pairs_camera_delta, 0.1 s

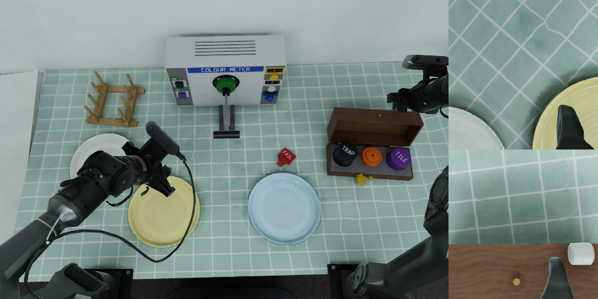R 442 -109 807, 5 4 100, 100 8 -5, 37. L -143 40 762, 22 0 98, 69 71 -16, 26. Camera 858, -2 -38 -92

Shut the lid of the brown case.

R: position x=-2 y=+0 z=-1 rotation rx=+0.1 ry=-0.1 rz=-0.4 grip=-1 | L: position x=-24 y=+24 z=+4 rotation rx=-6.7 ry=+1.0 rz=-11.2 grip=+1
